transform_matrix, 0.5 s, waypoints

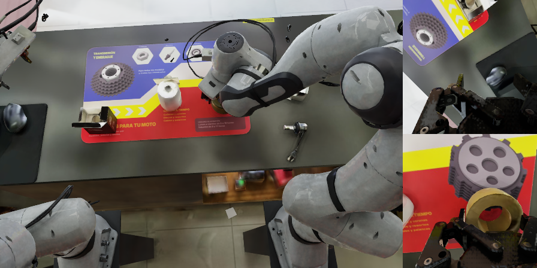R 424 -123 38, -1 0 -100, -9 -100 0, 85. L 427 455 283, 1 0 -100, -84 54 -1, 88. Camera -49 -32 1054, 33 -1 -94, -6 -100 -1
right matrix: 0.996 -0.088 -0.006 0.424 -0.088 -0.996 0.000 -0.123 -0.006 0.001 -1.000 0.038; gripper: 0.085
left matrix: -0.535 -0.845 0.009 0.427 -0.845 0.535 0.004 0.455 -0.008 -0.005 -1.000 0.283; gripper: 0.088

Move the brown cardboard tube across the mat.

right matrix: 0.996 -0.084 0.002 0.424 -0.084 -0.996 0.002 -0.119 0.002 -0.002 -1.000 0.028; gripper: 0.044
left matrix: -0.537 -0.843 0.009 0.427 -0.843 0.537 0.005 0.455 -0.009 -0.005 -1.000 0.283
